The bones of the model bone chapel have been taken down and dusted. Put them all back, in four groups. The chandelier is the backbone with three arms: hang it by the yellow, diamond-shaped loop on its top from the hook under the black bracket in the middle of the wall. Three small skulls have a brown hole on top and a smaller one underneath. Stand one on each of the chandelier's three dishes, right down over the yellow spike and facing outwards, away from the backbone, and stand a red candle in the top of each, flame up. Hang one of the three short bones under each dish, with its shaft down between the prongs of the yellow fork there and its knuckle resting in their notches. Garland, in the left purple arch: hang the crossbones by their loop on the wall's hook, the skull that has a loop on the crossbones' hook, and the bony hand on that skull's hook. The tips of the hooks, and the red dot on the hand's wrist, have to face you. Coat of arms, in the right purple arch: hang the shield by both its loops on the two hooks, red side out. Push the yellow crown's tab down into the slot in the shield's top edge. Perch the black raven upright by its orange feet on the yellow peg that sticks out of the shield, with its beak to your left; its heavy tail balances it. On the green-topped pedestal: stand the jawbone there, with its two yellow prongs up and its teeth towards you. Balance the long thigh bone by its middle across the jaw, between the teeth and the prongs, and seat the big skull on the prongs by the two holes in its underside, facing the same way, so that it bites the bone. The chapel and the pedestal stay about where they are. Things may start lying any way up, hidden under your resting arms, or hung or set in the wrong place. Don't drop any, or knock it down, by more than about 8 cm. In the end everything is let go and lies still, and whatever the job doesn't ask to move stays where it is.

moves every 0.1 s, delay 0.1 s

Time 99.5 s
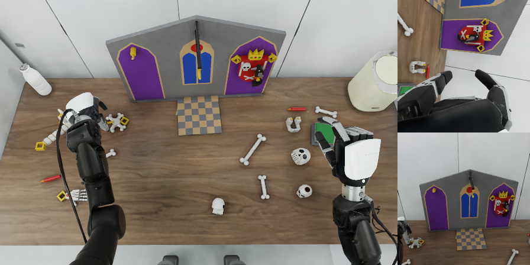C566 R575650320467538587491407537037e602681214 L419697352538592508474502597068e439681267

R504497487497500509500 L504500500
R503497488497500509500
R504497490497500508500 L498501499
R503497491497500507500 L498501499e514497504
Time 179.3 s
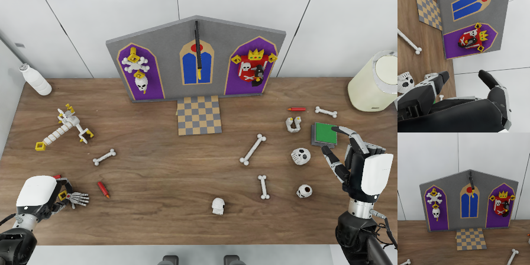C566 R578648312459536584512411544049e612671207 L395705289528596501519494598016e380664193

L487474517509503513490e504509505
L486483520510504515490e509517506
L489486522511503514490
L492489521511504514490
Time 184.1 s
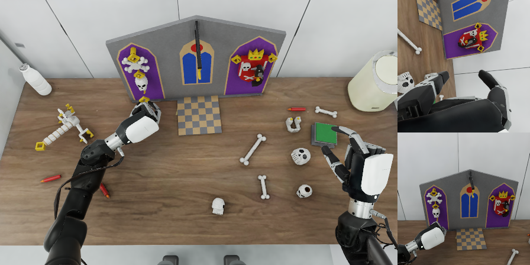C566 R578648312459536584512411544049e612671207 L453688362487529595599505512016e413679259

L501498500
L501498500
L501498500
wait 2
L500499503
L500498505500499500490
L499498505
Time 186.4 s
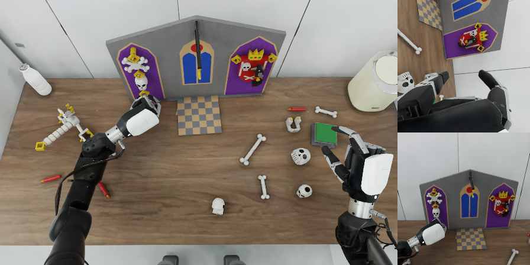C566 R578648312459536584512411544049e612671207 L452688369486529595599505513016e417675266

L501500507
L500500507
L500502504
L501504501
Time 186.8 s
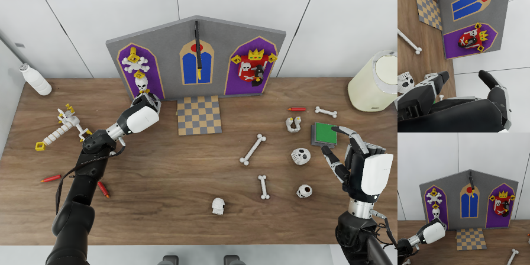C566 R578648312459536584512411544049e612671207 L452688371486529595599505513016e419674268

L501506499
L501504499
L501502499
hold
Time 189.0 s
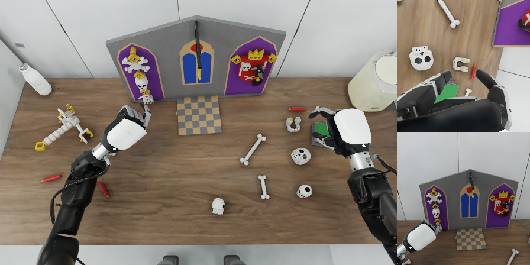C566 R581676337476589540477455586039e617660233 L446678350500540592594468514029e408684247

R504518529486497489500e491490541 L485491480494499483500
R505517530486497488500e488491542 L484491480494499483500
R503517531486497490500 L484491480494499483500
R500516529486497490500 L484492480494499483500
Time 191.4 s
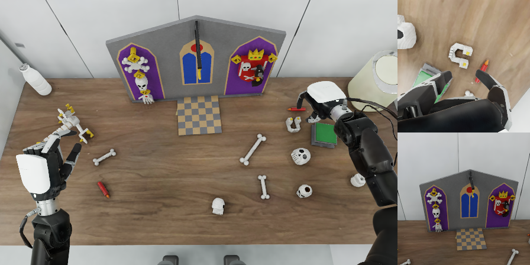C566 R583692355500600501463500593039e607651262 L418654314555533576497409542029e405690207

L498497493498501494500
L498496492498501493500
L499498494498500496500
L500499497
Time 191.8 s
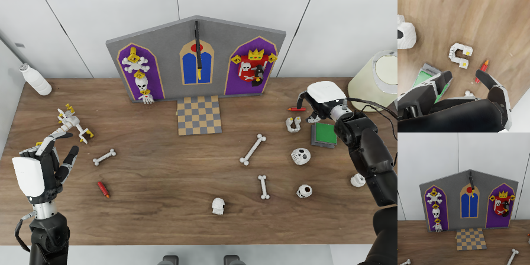C566 R583692355500600501463500593039e607651262 L418653312558531575490411544029e405690205

hold
hold
hold
R500510499
R501519499
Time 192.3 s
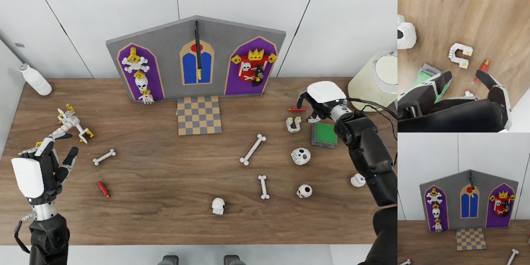C566 R583692356501600501463499593039e607652262 L418653312558531575490411544029e406690205

R500519498
R500520496
R500517498
R500515498
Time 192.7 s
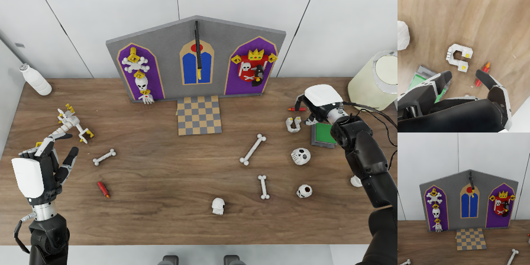C566 R583698356501600502463499593039e606654262 L418653312559531575490411545029e406690205

R500513498
R500511498
R501510499
R500510499
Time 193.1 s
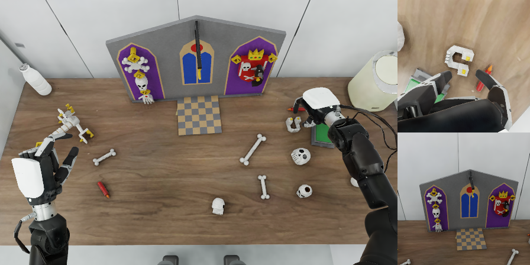C566 R583701355501600501463499593039e605655262 L418653312559531575490411545029e406690205

R500510499
R500509498
R500506498
R501503498
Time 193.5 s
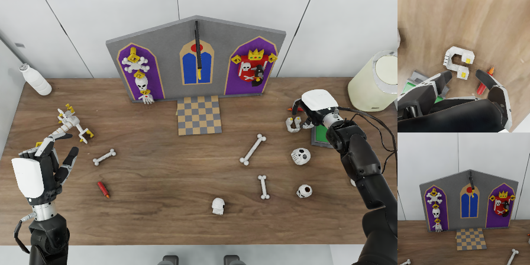C566 R583704355501600501463499593039e604656262 L418653312559531575490411545029e406690205

R500502499
hold
hold
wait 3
R500500500500500500463
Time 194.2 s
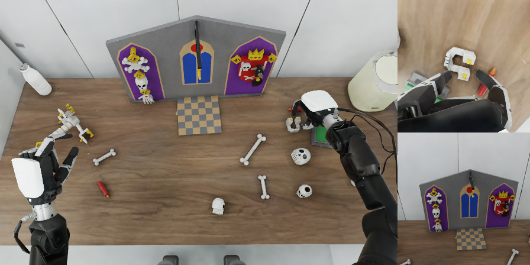C566 R583704355500600501463499593039e604656262 L418653312559531575490411545029e406690205

R501500500500501500463
R500500500500500500489
R500500500500500500489
R500500500500500500489
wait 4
R500485501
R499470501
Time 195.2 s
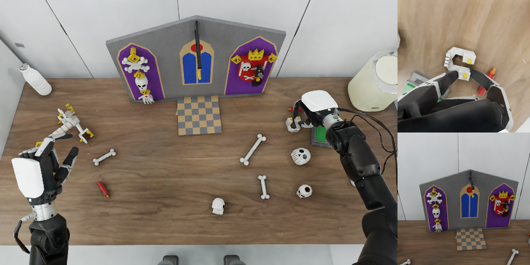C566 R583704355501600500463500593016e605655261 L418653312559531575490411545030e406690205

R515463494500506501490
R531460489501512502490
R540466486501514501490
R539476483500513501490
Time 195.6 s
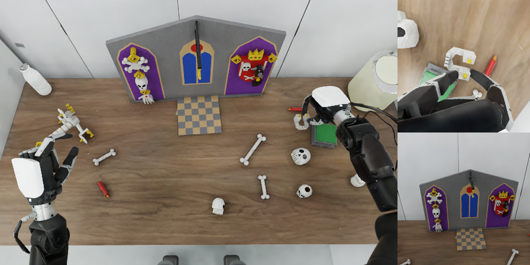C566 R591692351500600500475500597016e610652258 L418653312559531575490411545030e406690205

R534482483500513501490
R519488489500507501490
R518492490500506501490
R518494490500507502490e503507489
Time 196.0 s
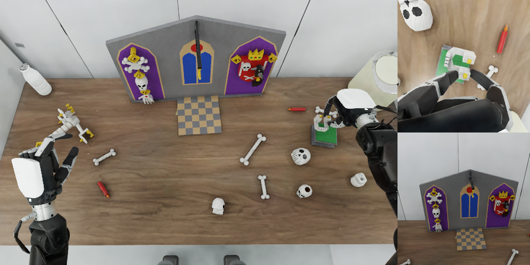C566 R601687347499600500486500599016e615650252 L418653312559531575490411545030e406690205

R521494489499508501490e502509489
R518495491500507502490
R507497495500504502490
R502503497
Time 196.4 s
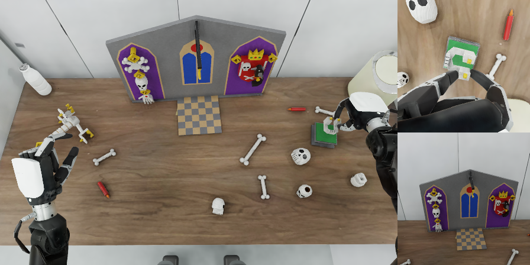C566 R607686343497600499495501600016e616652249 L418653312559531575490411545030e406690205

R500506499
R501507500e493515499
R500508501501500499490e491517499
R498509500
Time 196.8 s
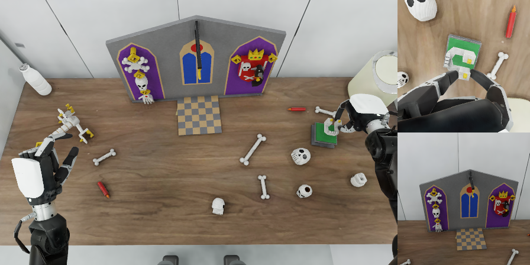C566 R608688344499600500495500600016e615654249 L418653312559531575490411545030e406690205

R498510499
R500508500
R501504500
Re496506500
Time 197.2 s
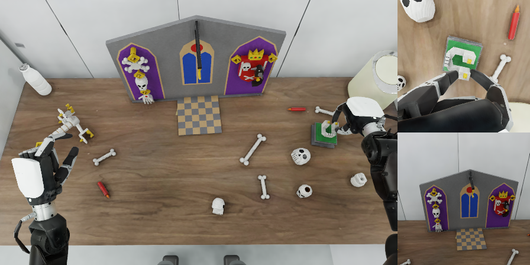C566 R607691343498600499495501600016e613657248 L418653312559531575490411545030e406690205

Re496505501
hold
hold
hold
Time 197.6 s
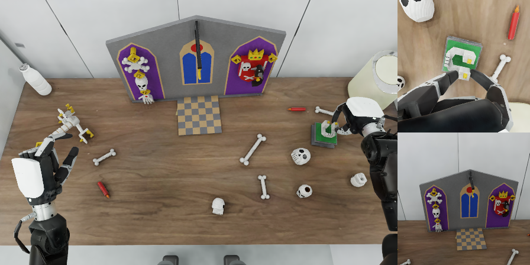C566 R607691343498600500495500600016e612658248 L418653312559531575490411545030e406690205

hold
R501503500
R501507501501500500490
R501509501502501499490
R500509501
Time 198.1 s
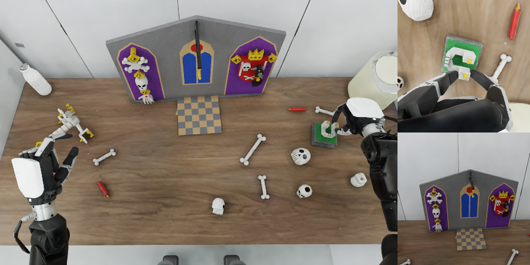C566 R608693343499600501495499600016e612660248 L418653312559531575490411545030e406690205

R499509500e492512499
R499509500e491512499
R498509500
R499506499
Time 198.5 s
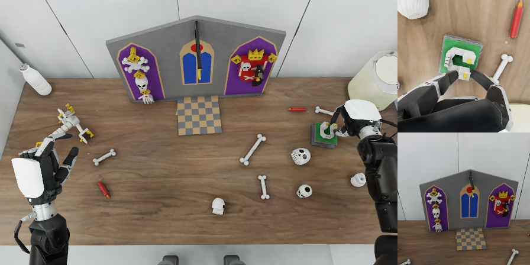C566 R607696343499600501496499600016e610662248 L418653312559531575490411545030e406690205

hold
hold
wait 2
R500501500500500500526 L496505511498498505508
R499501500500500500526 L491510522495495510508
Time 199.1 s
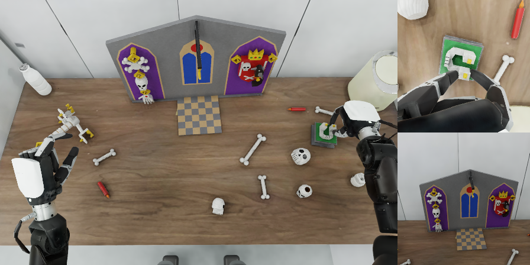C566 R608696344499600502496498600017e610663248 L417654312557532575491411545031e405690206

R500493498500500500516 L485512530492492512506
R501484496500500500505 L481512532491492512500
R502482497 L486507525494494508500e502502524
R504475497e502497500 L484507524494493507500e507504524
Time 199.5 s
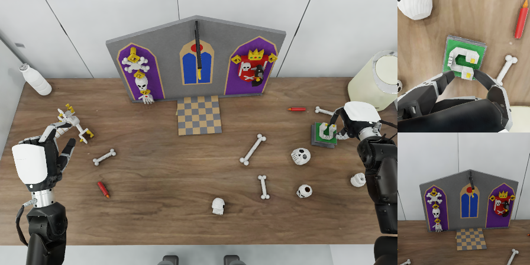C566 R608694342500600500496500600029e610662247 L411659323543549576500416555034e403689213

R503471496e502497500 L480509525492491507500
R501474498 L483508522493493505500
R494475494508499503500 L481508521493492505500e508502524
R490473489514499506500 L477511523491490506500e512503528
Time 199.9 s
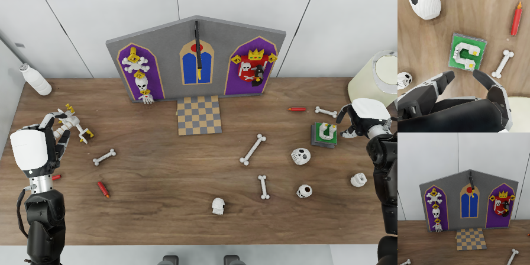C566 R608686340498600503496497600029e611663245 L404663330529561574502423563034e404689221

R492479488512499505500 L481508519493492502500
R490484485512499505500e492522477 L482508518492492501500
R485482484515499507500e486528475 L476511519489489503500e510499528
R486486488512499506500 L482508515492492502500e515502525
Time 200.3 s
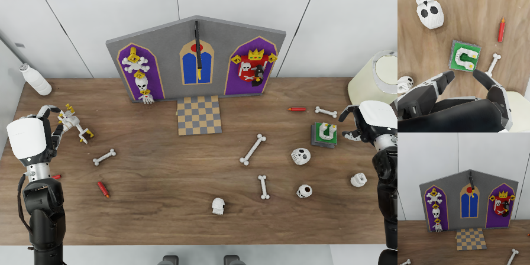C566 R604677336490597522496478597029e610668237 L395669337515572567496432573034e406689229

R484487486512498506500 L483506514492492500500
R480481485516497507500 L478511514489489500500
R476478482519497509500e477529474 L474514514487487499500e512495532
R477480481519497509500e473530475 L477514513486488499500e516495534
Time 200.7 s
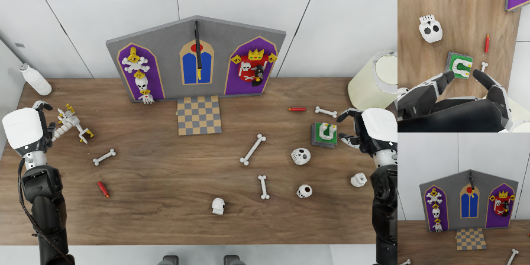C566 R598671331482590540496459591029e604676229 L386673341505582557486444582034e410688239

R478480481519498510500 L481512511487488496500
R479479481519498509500 L484512509487488495500
R479479481519498509500 L487511506486488495500
R479479481518498509500 L489511504486488495500e519490533
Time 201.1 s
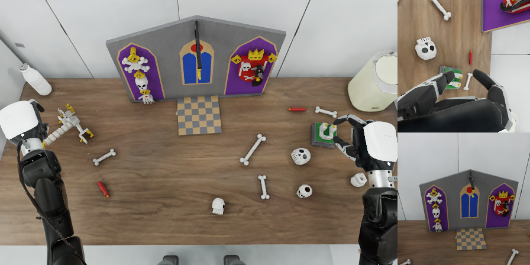C566 R590662325471574561499436577029e595686221 L378680342501592540468462587034e414685250

R480479481518498510500 L494510502486489494500e524490534
R481479482517498509500 L500509501488490492500
R488486488511499506500 L503506502493494494500
R490489490509499505500 L503503502494496496500
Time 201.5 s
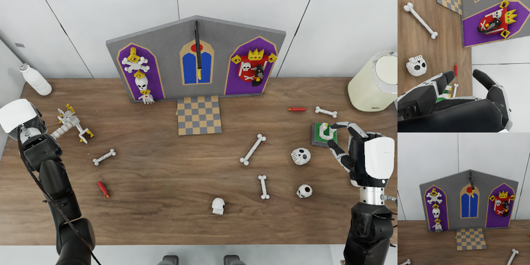C566 R583656319463557574505422562029e586691215 L376683341502597524455479587034e420682259

R491487490510499505500 L502504499493495496500e520494519
R490487490510499504500 L502504498494495496500e524494520
R491490492507500504500 L507503502496497495500
R494493495505500503500 L506503502497498497500
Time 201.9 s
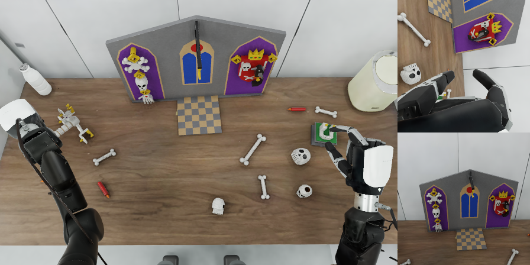C566 R580652316460546579508416553029e581693213 L376685340505599516448488585034e424680264

R496493495504499502500e502499495 L503502501497498498500
R496492495504499501500e505498494 L503502499497498498500e519495512
R496493495504499501500 L503502499497498498500e522494514
R494493495505499502500 L507502502498499496500
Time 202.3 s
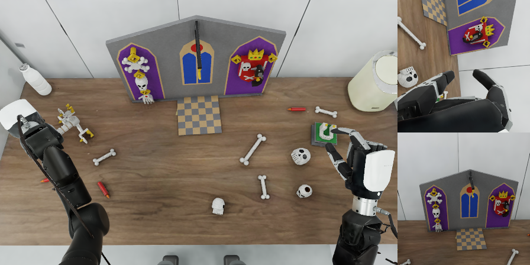C566 R580650314460541582510413549029e580694212 L376686338506599512445493583034e428678267

R494493495505499502500 L506501502498499497500
R495495497503499502500 L503500501
R497496498e505498497 Le511496507
R498497499e506498497 Le511497506
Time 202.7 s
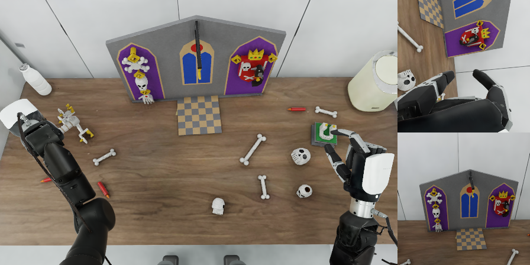C566 R579649313459537583512412545029e579694211 L377686338507599510444496583034e431677270

R498498499 L503501502
R499497499 L502500502
R499497500
R500498500
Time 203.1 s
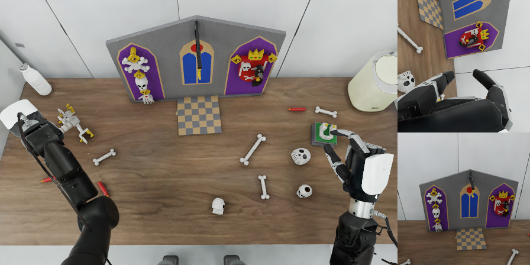C566 R578648312459537583512411545029e579694210 L377686339508599510444496583034e433676271

hold
hold
hold
hold
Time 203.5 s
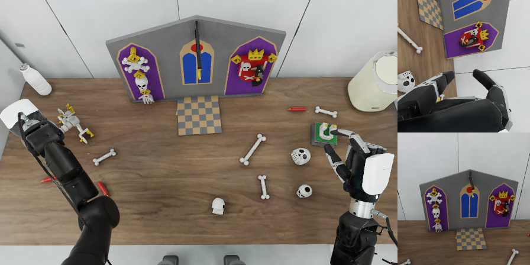C566 R578648312459537583512411545029e580694210 L378686339508599510444496583034e434676271

L505508500499498500500
L510515500
L512515501
L510514500e519503500
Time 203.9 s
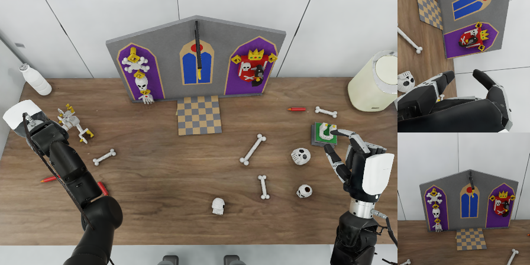C566 R578648312458537583512411545029e580694210 L380689340508599510443497582034e437677271

L507513499e520502501
L510513500
L509509500
L506507500
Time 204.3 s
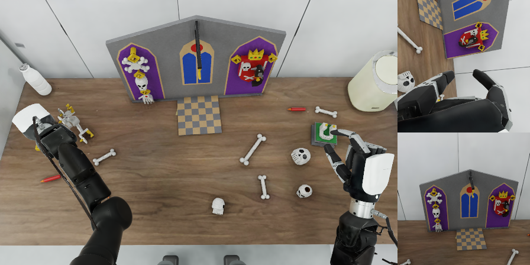C566 R578648312459537583512411545029e580694210 L383693339508599510443497582034e441678270

L504507499
L504507499
L505508498e512501500
L503507499e512499501
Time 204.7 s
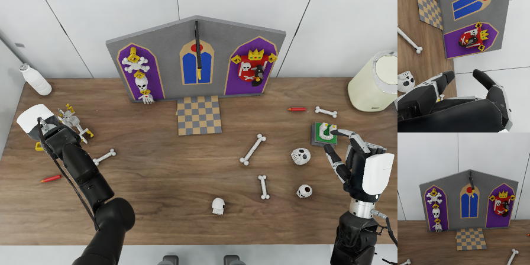C566 R578648312459537583512411545029e580694210 L384695339507599510443496582034e443678270

L504505500
hold
hold
hold
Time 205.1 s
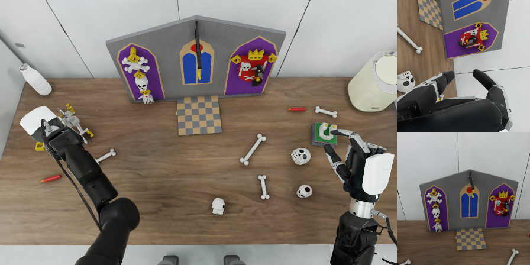C566 R578648312458537583512411545029e580694210 L385697339508599509443497582034e446678270

hold
L499499500500499500462
L499499500500499500462
L500500500500499500485
L500500500501500500485
